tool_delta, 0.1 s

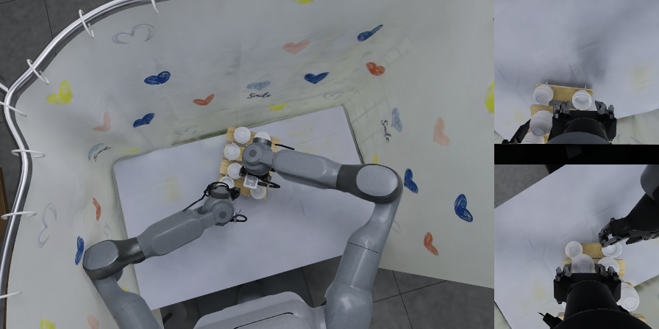R 27 1441 232, -1 100 -4, -97 0 23, 61. L -80 1471 203, 3 94 34, -99 0 10, 71. Camera 1587, 0 98 19, 100 0 0

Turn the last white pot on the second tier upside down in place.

R491501514500500500489 L497499516500500500499
